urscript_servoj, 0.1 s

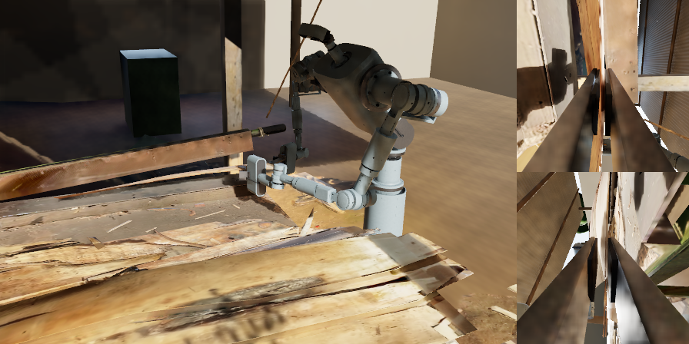R joints 105 -31 25 73 -137 -88 80, 146 -456 106, 83 56 6, 6 2 -100, 9. L joints -143 -105 163 -69 -88 8 -7, 341 -328 155, 14 -99 -8, -4 -9 100, 4. Camera 1007 1670 906, -33 -88 -34, -94 35 0
servoj([1.8334, -0.5335, 0.4410, 1.2756, -2.3993, -1.5356, 1.3923]) # right
rq_move(229) # right
servoj([-2.4957, -1.8241, 2.8475, -1.2130, -1.5304, 0.1471, -0.1272]) # left
rq_move(244) # left

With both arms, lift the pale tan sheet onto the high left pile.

servoj([1.8246, -0.5330, 0.4476, 1.2911, -2.4080, -1.5437, 1.3482]) # right
rq_move(255) # right
servoj([-2.4993, -1.7948, 2.8918, -1.2730, -1.2721, 0.1142, -0.3696]) # left
rq_move(255) # left
